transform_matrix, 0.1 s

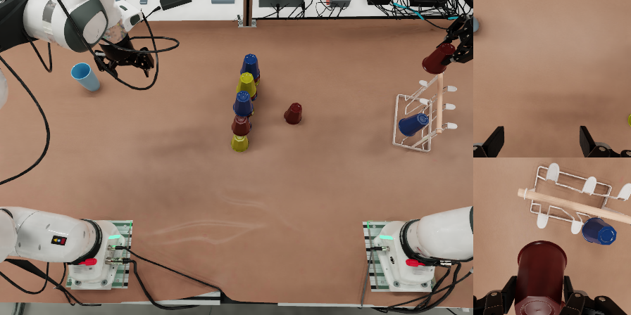R 537 -599 315, -2 25 -97, -100 2 3, 58. L 464 353 323, -1 5 -100, 10 -99 -6, 88. Camera -52 24 1048, 33 2 -94, 0 -100 -2
right matrix: -0.028 -0.999 -0.024 0.537 -0.967 0.021 0.254 -0.599 -0.253 0.030 -0.967 0.315; gripper: 0.058
left matrix: 0.995 0.100 -0.013 0.464 0.100 -0.993 0.054 0.353 -0.008 -0.055 -0.998 0.323; gripper: 0.088

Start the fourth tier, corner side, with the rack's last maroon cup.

right matrix: -0.062 -0.998 -0.025 0.531 -0.970 0.055 0.238 -0.515 -0.236 0.039 -0.971 0.323; gripper: 0.018
left matrix: 0.995 0.099 -0.009 0.454 0.099 -0.995 0.004 0.397 -0.008 -0.004 -1.000 0.307
